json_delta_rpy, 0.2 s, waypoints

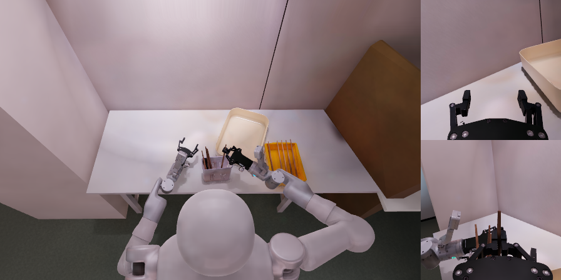R 466 -74 265, 55 82 17, 84 -53 -12, 4. L 588 97 137, 90 -43 8, -39 -88 -26, 69. Camera -81 16 1206, 54 -2 -84, -4 -100 0

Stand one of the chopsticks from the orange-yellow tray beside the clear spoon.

{"right": {"position": {"x": 1.0, "y": -1.0, "z": -15.7}, "rotation": {"roll": 0.8, "pitch": 0.6, "yaw": -0.1}, "grip": 0.00}}
